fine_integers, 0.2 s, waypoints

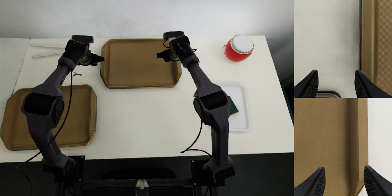R 515 -145 146, 36 -4 -93, 7 -99 7, 46. L 476 266 141, 35 11 -93, 6 -99 -10, 46. Camera -12 -13 942, 36 -1 -93, 3 -100 2
51536,-14550,14595,30271,1326,5689,4593,47575,26648,14122,-29861,-612,-5405,4557

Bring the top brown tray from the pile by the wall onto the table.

54056,-18271,14795,29628,1375,5729,4624,50185,23229,14122,-29579,-668,-5367,4606
